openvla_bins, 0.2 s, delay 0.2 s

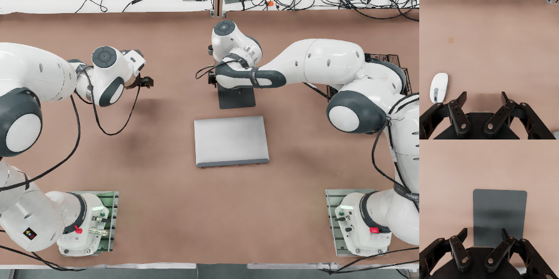R 72 -245 1123, 7 31 95, 99 -10 -4, 88. L -305 -226 1071, 0 3 100, 100 -3 0, 88. Camera 1022, -1 -32 -95

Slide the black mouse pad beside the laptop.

128 129 130 128 128 128 255 112 130 128 131 127 129 255
